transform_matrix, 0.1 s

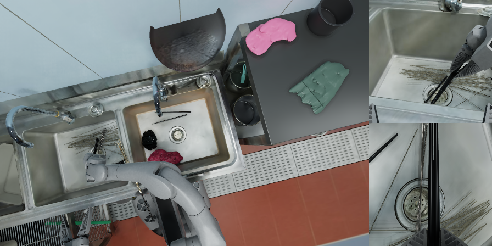R 494 268 152, 22 40 -89, 45 77 46, 12. L 253 342 327, 80 1 -60, 3 -100 1, 119. Camera 412 -264 1249, 8 -3 -100, -35 -94 0
right matrix: -0.867 0.448 0.218 0.494 0.498 0.767 0.404 0.268 0.014 0.458 -0.889 0.152; gripper: 0.012
left matrix: 0.596 0.028 0.802 0.253 0.027 -1.000 0.014 0.342 0.802 0.013 -0.597 0.327; gripper: 0.119

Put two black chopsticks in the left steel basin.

right matrix: -0.844 0.483 0.232 0.485 0.536 0.751 0.387 0.287 0.013 0.451 -0.893 0.079; gripper: 0.000
